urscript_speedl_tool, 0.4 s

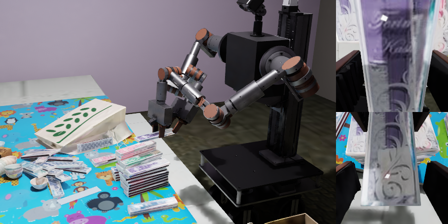R 17 716 1736, -54 77 -34, -54 0 84, 57. L -46 724 1695, -8 100 -5, -54 0 84, 50. Camera 946, 0 34 94, 100 0 0

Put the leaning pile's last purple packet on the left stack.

speedl(in_tool([-0.013, 0.000, -0.012, 0.00, 0.00, 0.00]), a=5) # right
rq_move(16) # right
speedl(in_tool([0.000, 0.000, 0.000, 0.00, 0.00, 0.00]), a=5) # left
rq_move(103) # left
